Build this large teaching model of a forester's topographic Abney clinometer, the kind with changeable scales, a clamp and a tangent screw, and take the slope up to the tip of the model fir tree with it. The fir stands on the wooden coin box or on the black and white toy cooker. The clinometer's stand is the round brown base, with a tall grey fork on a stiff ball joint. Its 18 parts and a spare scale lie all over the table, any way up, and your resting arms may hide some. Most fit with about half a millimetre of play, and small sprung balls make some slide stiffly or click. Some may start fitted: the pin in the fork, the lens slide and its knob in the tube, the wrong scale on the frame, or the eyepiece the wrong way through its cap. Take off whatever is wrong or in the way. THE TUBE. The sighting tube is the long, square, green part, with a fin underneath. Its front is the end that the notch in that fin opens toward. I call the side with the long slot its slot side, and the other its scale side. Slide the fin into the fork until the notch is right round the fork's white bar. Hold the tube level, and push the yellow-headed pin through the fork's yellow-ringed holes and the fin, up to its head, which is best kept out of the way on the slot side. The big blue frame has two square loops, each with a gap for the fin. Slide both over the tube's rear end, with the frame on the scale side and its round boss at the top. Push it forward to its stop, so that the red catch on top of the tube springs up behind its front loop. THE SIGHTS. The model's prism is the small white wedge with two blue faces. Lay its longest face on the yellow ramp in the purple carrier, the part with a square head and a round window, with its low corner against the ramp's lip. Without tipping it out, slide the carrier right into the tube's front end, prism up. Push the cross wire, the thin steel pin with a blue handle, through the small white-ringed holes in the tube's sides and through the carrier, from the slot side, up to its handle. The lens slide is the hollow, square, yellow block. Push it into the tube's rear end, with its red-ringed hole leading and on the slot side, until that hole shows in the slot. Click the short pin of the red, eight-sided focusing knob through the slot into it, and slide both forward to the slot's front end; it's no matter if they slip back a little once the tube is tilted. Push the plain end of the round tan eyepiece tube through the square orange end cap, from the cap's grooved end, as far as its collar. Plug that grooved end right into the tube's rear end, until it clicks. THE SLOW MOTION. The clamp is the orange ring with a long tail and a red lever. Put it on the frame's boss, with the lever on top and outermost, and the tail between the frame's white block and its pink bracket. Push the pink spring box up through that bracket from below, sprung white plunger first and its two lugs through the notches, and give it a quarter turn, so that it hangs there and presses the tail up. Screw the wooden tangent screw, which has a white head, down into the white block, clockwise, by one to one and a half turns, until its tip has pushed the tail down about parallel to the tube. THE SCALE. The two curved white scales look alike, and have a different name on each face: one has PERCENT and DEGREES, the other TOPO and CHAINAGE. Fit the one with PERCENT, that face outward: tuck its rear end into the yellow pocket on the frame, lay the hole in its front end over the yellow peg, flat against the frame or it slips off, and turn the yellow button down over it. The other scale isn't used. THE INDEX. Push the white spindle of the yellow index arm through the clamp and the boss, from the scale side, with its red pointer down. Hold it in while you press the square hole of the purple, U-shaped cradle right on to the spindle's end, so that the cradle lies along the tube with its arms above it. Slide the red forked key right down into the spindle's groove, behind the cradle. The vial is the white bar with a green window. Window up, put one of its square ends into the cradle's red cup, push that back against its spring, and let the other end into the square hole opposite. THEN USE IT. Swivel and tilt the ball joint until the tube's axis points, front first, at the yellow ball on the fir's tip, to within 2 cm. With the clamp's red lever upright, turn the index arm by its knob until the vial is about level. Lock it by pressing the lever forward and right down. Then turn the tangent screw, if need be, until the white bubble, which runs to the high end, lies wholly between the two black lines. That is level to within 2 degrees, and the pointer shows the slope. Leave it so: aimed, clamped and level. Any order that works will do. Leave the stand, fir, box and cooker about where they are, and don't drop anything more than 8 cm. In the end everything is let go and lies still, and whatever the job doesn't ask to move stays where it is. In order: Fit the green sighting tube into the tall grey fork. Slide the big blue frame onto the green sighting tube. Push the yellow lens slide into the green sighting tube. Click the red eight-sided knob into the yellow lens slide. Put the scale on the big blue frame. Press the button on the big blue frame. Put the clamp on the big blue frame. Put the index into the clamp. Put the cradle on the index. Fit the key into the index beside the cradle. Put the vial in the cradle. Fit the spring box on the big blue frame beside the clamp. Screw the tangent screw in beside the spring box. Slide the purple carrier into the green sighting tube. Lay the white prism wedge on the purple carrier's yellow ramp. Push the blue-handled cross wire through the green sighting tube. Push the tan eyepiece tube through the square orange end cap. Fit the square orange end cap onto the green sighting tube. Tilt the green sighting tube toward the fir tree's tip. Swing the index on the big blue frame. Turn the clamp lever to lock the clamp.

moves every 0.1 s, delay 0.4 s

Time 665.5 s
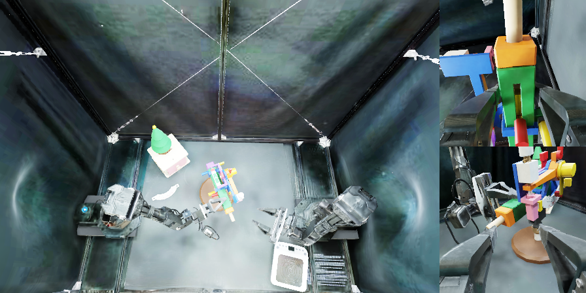C564 R543763303409491540539509592048 L515771320588500547492599515036

L514508505505484506490
L512508504504487505490
L508506502503493503490
L507506502502494503490
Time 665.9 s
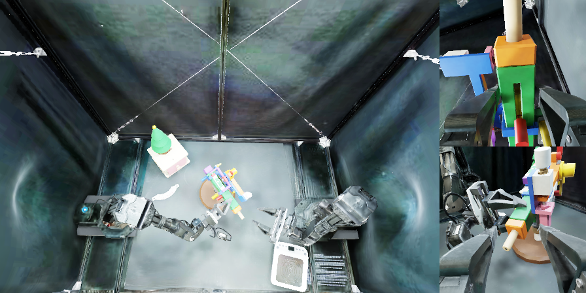C564 R543763303409491540539509592048 L520774321574500567481596521036

L507506503502494504490
L508507504502492504490
L508506505502492504490
L507506504502493504490
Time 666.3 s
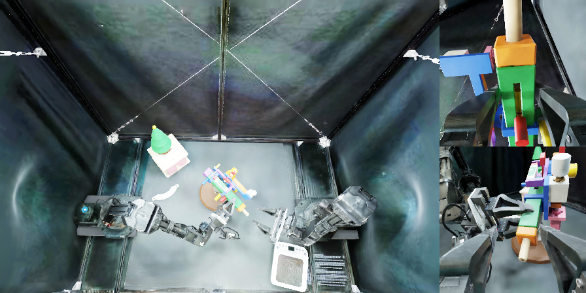C564 R543763303409491540539509592048 L523775323565500576474594522036

L505504502501496502490
L503503501
L503502501
L502502501
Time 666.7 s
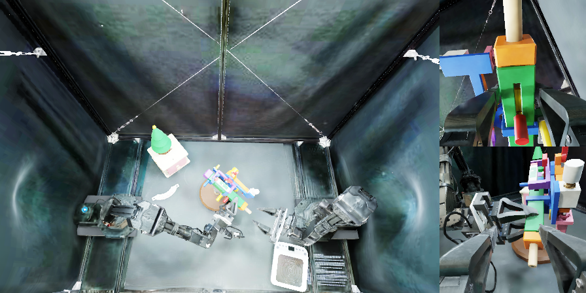C564 R543763303409491540539509592048 L525777324558500581468592523036

L503502500
L503502500
L502502500
L501502501
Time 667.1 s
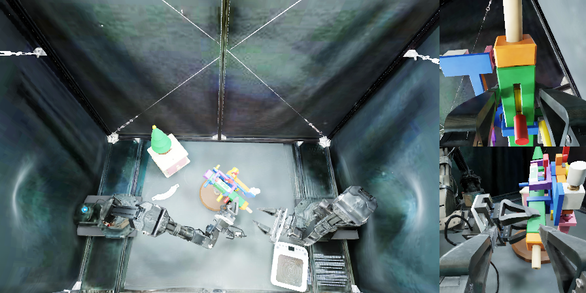C564 R543763303409491540539509592048 L525777324556500583467592522036

L501502501
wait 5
L501501500500500500517
L501500500500500500517
L500500501500500500514
L500495497
L500495493
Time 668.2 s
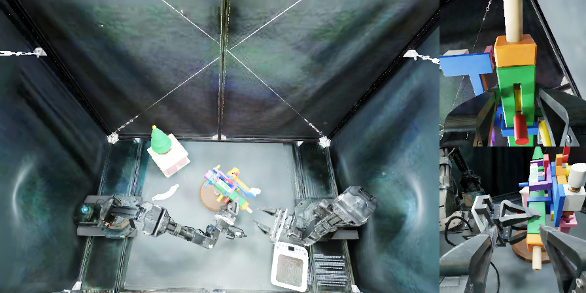C564 R543763303409491540539509592048 L525777324556500583467592523037

L500496494
L501497494
L496497489
L493498485
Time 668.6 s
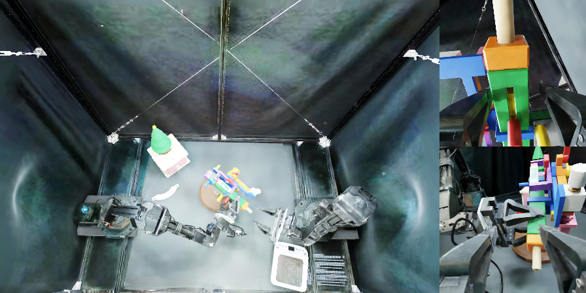C564 R543763303409491540539509592048 L525779326556501583466591522051

L491499484500500500500
L491500489
L491500492
L491500494
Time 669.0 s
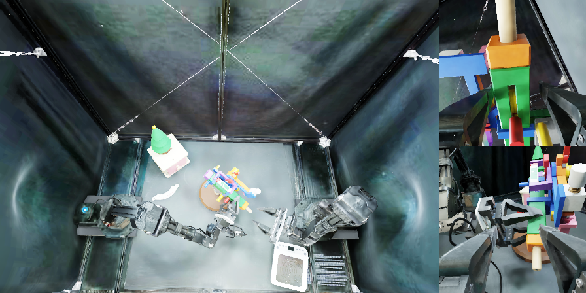C564 R543763303409491540539509592048 L525778324556500583467592522051

L492499493500500501500
L492498493
L492498493
L492497494
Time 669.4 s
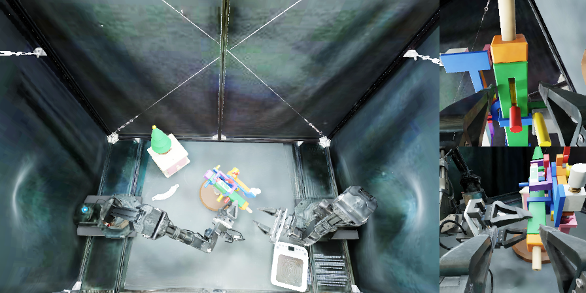C564 R543763303409491540539509592048 L523779320555500583466591522051

L494497496
L496497498
L497497499
L496497500
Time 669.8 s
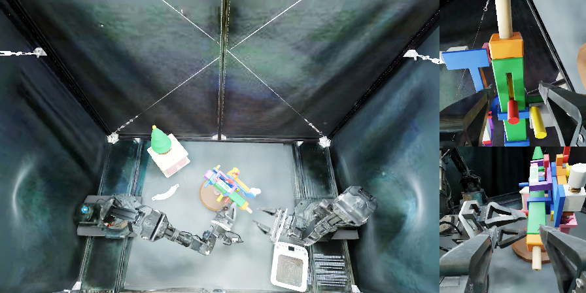C564 R543763303409491540539509592048 L521779318556501583465591523051

L497498500
hold
hold
hold
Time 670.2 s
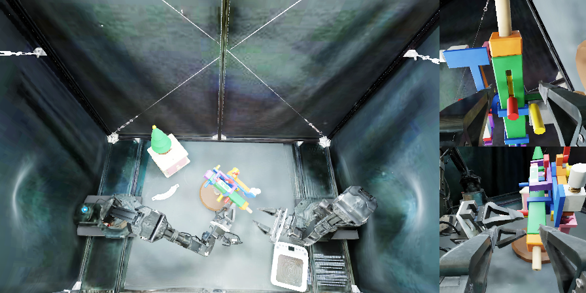C564 R543763303409491540539509592048 L520779318555501583465591523051

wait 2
R488496502499503496494
R475492504496506493494
R463479507493506492500
R457467508491504492500
R458454508492500495500
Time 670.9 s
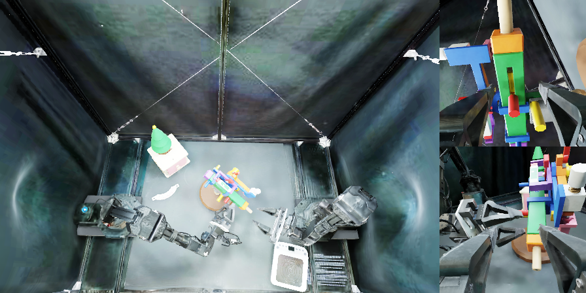C564 R542763302409493540540507592046 L520778317556501583465591522051

R461445507493497498500
R468438507496495502500
R473434507498494504500
R478433509502493503500
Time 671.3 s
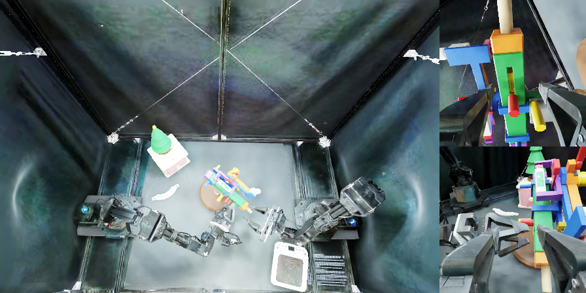C564 R529755305411506545546508589043 L520778317556501583465591522051

R480431509506492503500
R473455511513489494500
R465481513519486486500
R462497515522483482500
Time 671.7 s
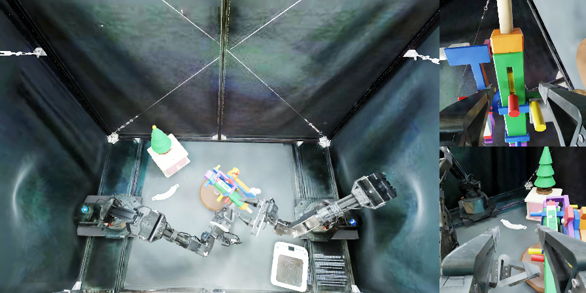C564 R519735307408507539539508592043 L520778317556501583465591522051

R463502517523481482500
R467501520524479485500
R471498521524478488500
R477495524524476491500
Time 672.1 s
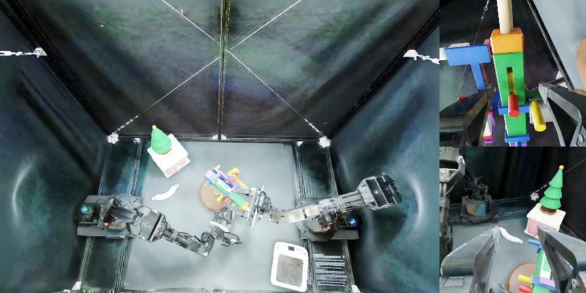C564 R509727312405515526523481595043 L520778317556501583465591522051

R482492527526475494500
R489488530524474498500
R494483531523474501500
R502481532523474504500
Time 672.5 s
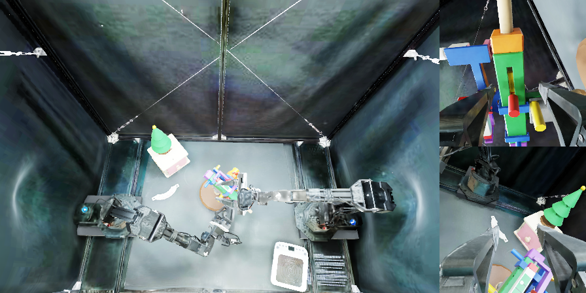C564 R498730319404528507491447585043 L520778317556501583465591522051

R508477532523473507500
R516476533522474511500
R522474533522474513500
R530473533521475515500
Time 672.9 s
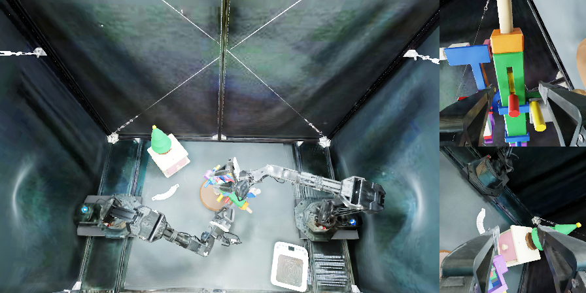C564 R496729329407532485465424554043 L520778317556501583465591522051

R535472532521475517500
R543472532521476519500
R548472530521477521500
R546485527514481518500
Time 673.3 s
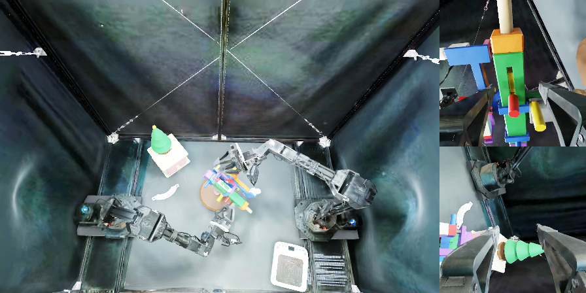C564 R503724340412529464463408515043 L520778317556501583465591522051

R543500524508484514500
R527523515495490505500
R513541508486495497500
R506552499480498492500
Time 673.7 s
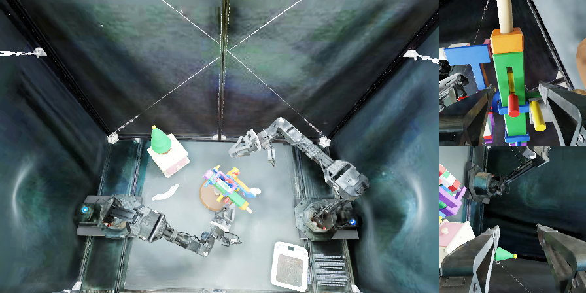C564 R519719351419523446484403483043 L520778317556501583465591522051

R505554494478500491500
R505548492480500492500
R506542491482500492500
R505531491485500494500
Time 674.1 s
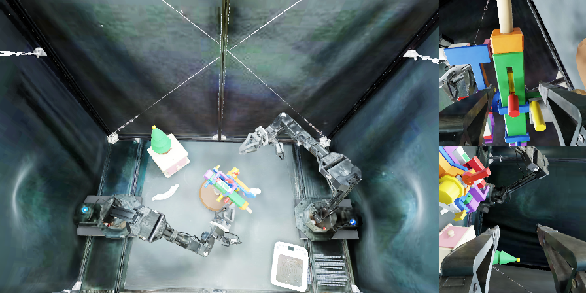C564 R525733355424517438484402492043 L520778317556501583465591522051

R505525492487500495500
R503512494492500498500
R502502497495500500500
R501496499
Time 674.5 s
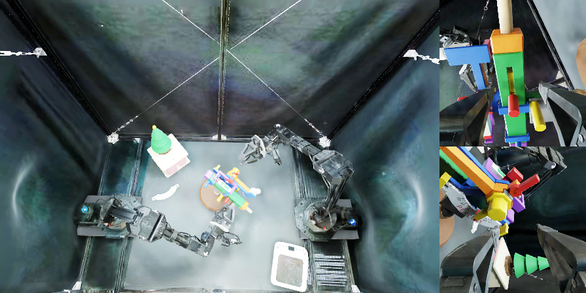C564 R527751353426513435472405513043 L520778317556501583465591522051

R501495500
R500495500
R500495500
R500496500
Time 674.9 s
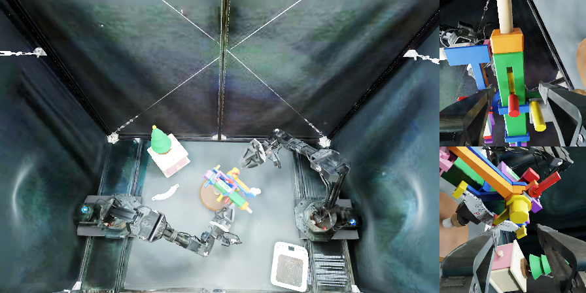C564 R528755351426512434469407518043 L520778317556501583465591522051

R501497500
R501498500
hold
hold
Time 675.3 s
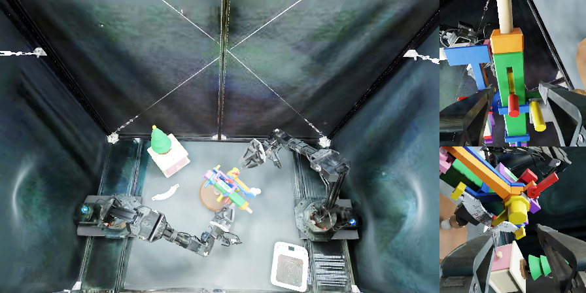C564 R528755351426510434470407519043 L520778317556501583465591522051

R494499495
R490500491
R489499490
R489500490
R491499493
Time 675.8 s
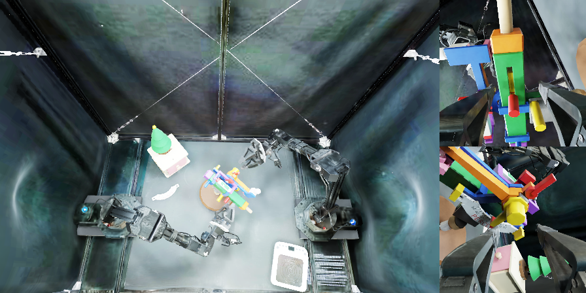C564 R528754351426509434470407520043 L520778317556501583465591522051

R492500493
R493500494
R494500493
R493499494
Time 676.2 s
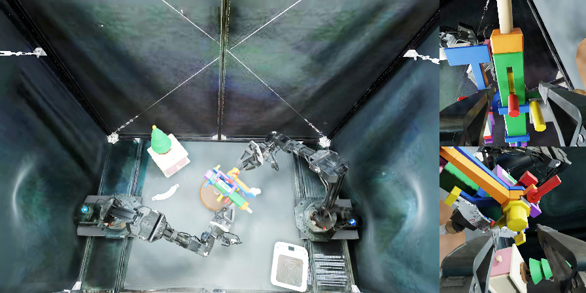C564 R524755348426509434470407521043 L520778317556501583465591522051

R494499494
R496499496
R498498498
R499497499
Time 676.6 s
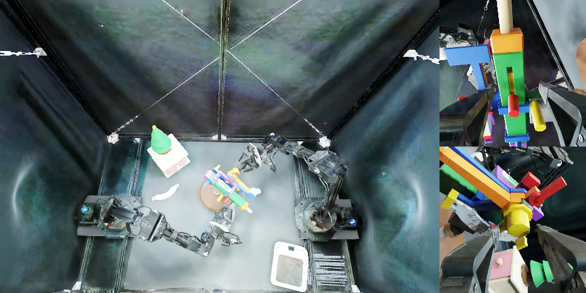C564 R522756346426509434470407521043 L520778317556501583465591522051

R499497499
R500497499502500501493
R499497499502500501493
R500497499
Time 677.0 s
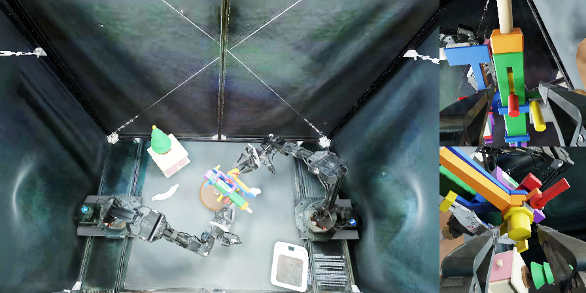C564 R521756345426509434470407521043 L520778317556501583465591522051

R500499499
hold
hold
R500500500500500500488
R500499499500500500488
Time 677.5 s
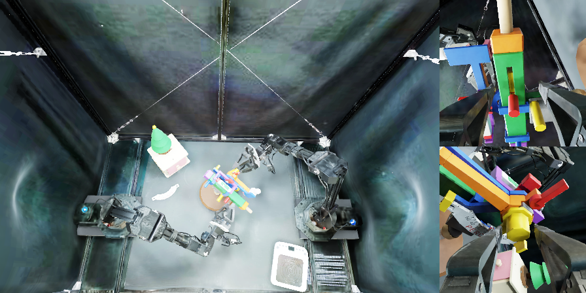C564 R521755345426509434470407520037 L520778317556501583465591522051

R500500500500500500493
hold
hold
hold
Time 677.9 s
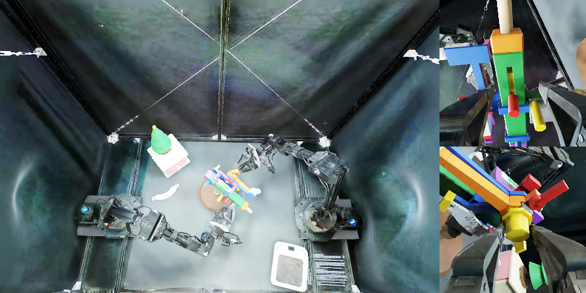C564 R521755345426510434470407520026 L520778317556501583465591522051

R500500500500500500475
R500500500500500500475
R500500500500500500476
hold
hold
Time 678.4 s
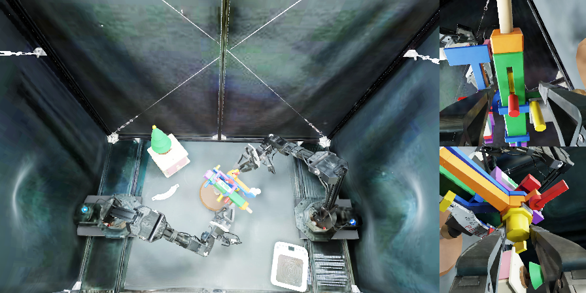C564 R521755345426510434470407520026 L520778317556501583465591522051

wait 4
R500499499495499493490
R500499499491499487490
R499499499489499484490
R499499499490499484490
R499499499490499483490
R499498499489499483490
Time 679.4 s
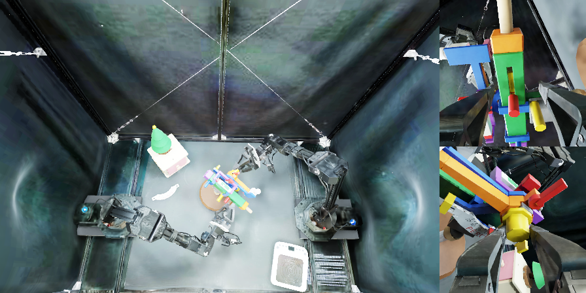C564 R521755345426511433463411526025 L520778317556501583465591522051

R498499500494499489490
R498499500498499496490
hold
hold
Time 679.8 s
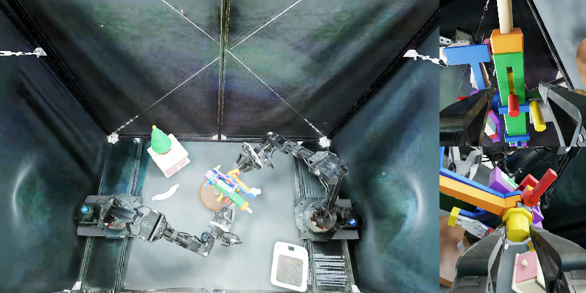C564 R521756345429516431445426539025 L520778317556501583465591522051

R499499500
hold
hold
hold
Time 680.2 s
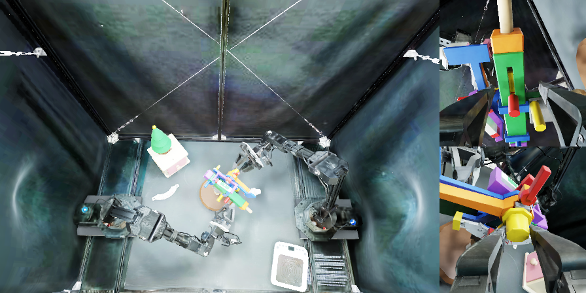C564 R521756345430518431442428539025 L520778317556501583465591522051

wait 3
R499500500500500500518
R499500500500501500518
R499500501500501500514
R500501502
R501501502
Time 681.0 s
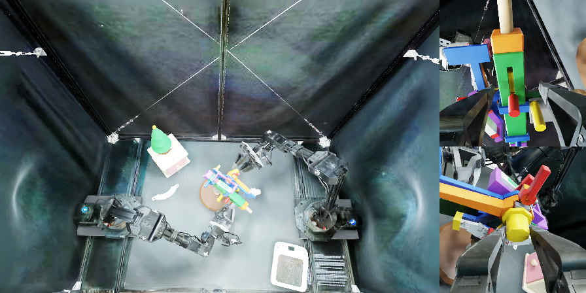C564 R521755345431518430442428539027 L520778317556501583465591522051

hold
hold
R508499507
R516498515
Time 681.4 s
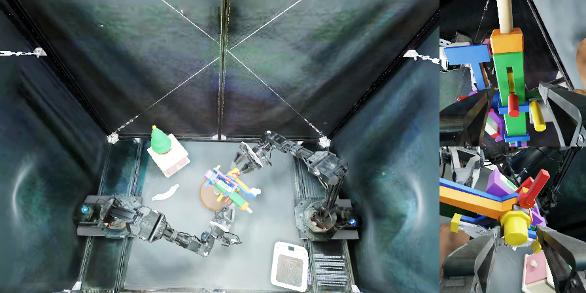C564 R520755345431518430442428539042 L520778317556501583465591522051

R519492521503500501500
R519486523506500502500
R509472519511500505484
R502458515515500508484
R497444510519500511491
R496438506521501511500
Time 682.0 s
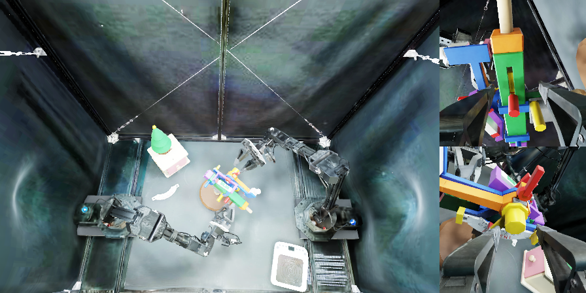C564 R525753350431519430443427538042 L520778317556501583465591522051

R480447496514509505500
R465460487507516499500
R452475476497523495500
R448484470490528493500
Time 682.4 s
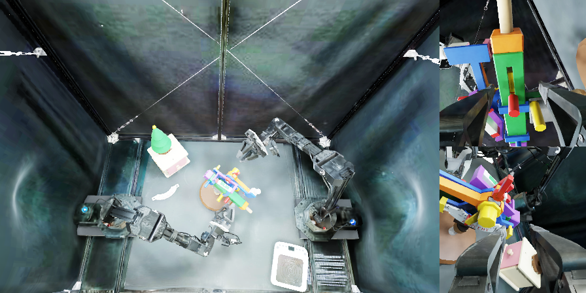C564 R525738354428524435452415523026 L520778317556501583465591522051

R456489472485531494500
R465491473483532495500
R478491477481532498500
R487492480481532500500
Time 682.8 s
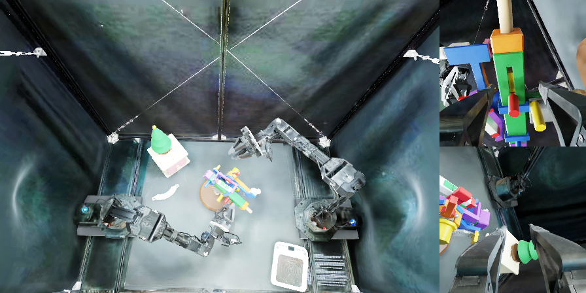C564 R510727349415529455454419536026 L520778317556501583465591522051

R498492483480531502500
R505494485479531503500
R515496489478531505500
R522497490479530506500
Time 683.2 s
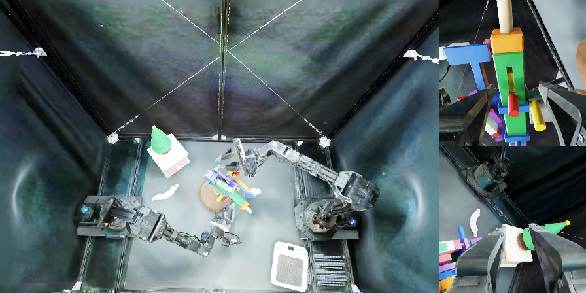C564 R500724340405526485471434569026 L520778317556501583465591522051

R531499495479529508500
R537501498480529509500
R544503501480529511500
R549507502480528512500
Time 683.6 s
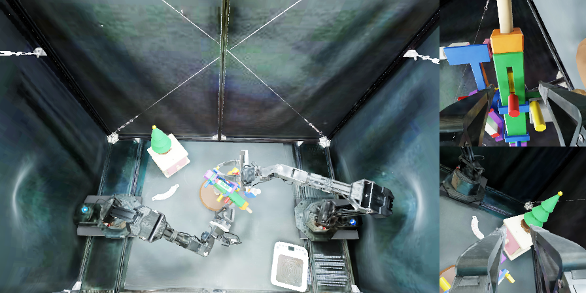C564 R504722334403521515505457590026 L520778317556501583465591522051

R546517506484525511500
R542527507488522509500
R525538506496514504500
R511541504501506500500
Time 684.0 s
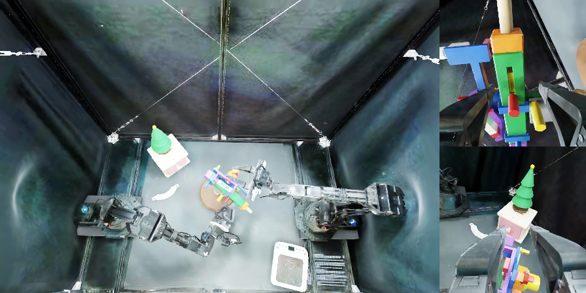C564 R519722334411516543542488590026 L520778317556501583465591522051

R502539501504500498500
R500535499505499497500
R499522499505499497500
R499511500505499497500
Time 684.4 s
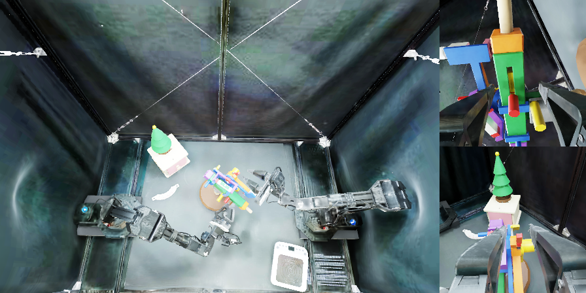C564 R530732335420515558559506580026 L520778317556501583465591522051

R498505499504499498500
R498505499503499497500
R498505499503499497500
R498504499503499498500
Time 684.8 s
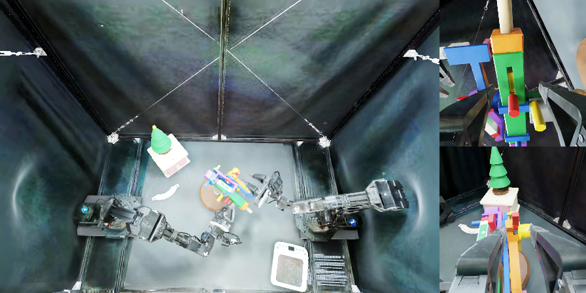C564 R531740336420514558559505581026 L520778317556501583465591522051

R499504500503499498500
hold
hold
hold
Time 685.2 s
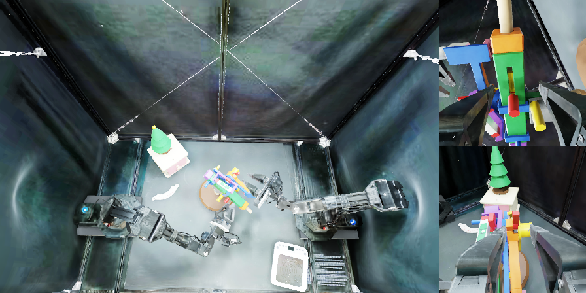C564 R530741335420515558559504581026 L520778317556501583465591522051

hold
R495502505
R490502509
R490501510499500500500
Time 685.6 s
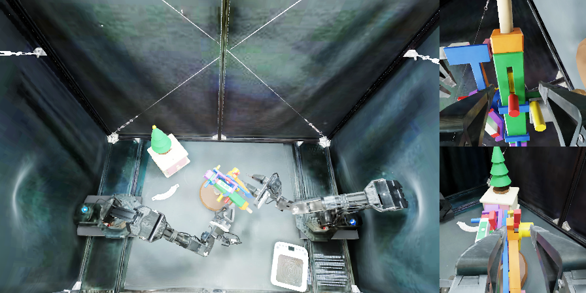C564 R530741335419514557558502581026 L520778317556501583465591522051

R489497509
R490495508
R491494508
R492494507
R492494506
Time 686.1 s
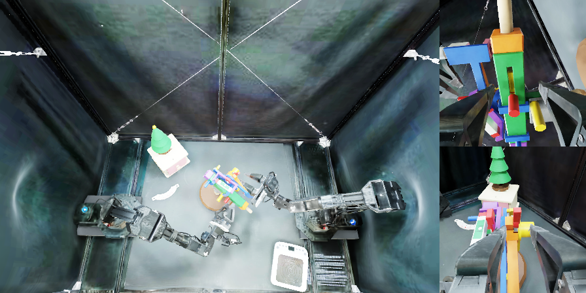C564 R527744337419516557557500582026 L520778317556501583465591522051

R491493506
R492493506
R494493505
R497492504
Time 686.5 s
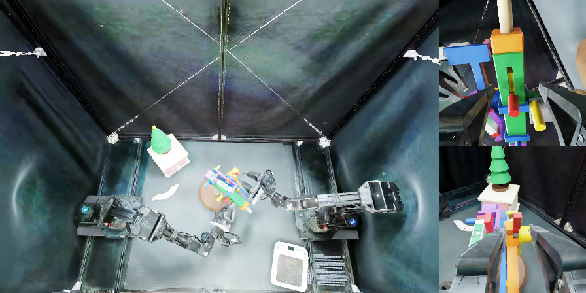C564 R525744339419516556557500582026 L520778317556501583465591522051

R498492502
R498492502
R498492502500501503493
R498492502500501503493
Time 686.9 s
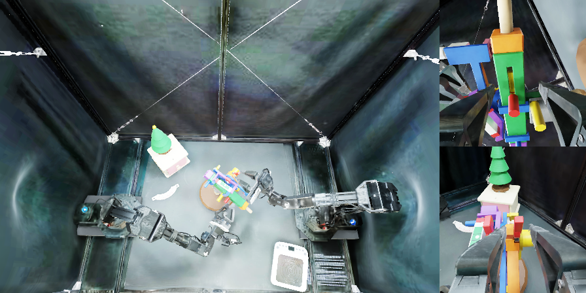C564 R523745340419516556557500582026 L520778317556501583465591522051

R499494501
R499496501
R500497501
hold
R500500501500500500489
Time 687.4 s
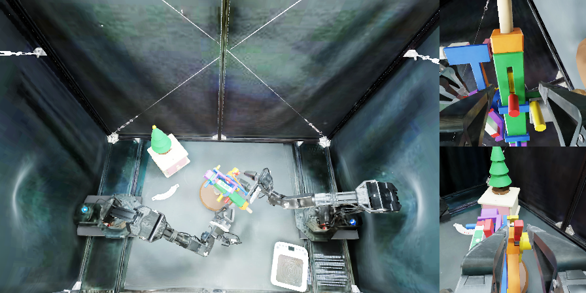C564 R523743340419515557558501582020 L520778317556501583465591522051

R501500500500500500489
hold
hold
hold
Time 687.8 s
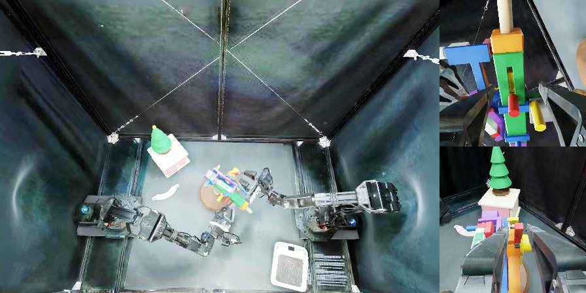C564 R523743341419515557558502582014 L520778317556501583465591522051

hold
R500500500500500500491
R500500500500500500491
R500500500500500500492
hold
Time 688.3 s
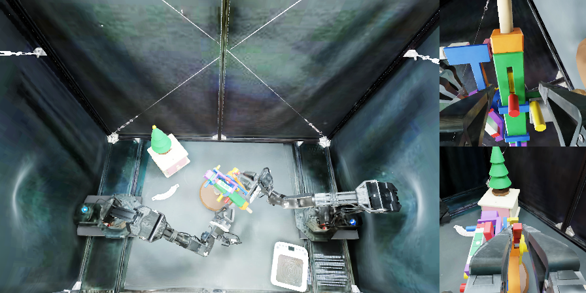C564 R523743341419515557558502582010 L520778317556501583465591522051

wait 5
R499500501496500495492
R498499501492500490492
R497499502490500488492
R497500502488500488492
R497499503488500489492
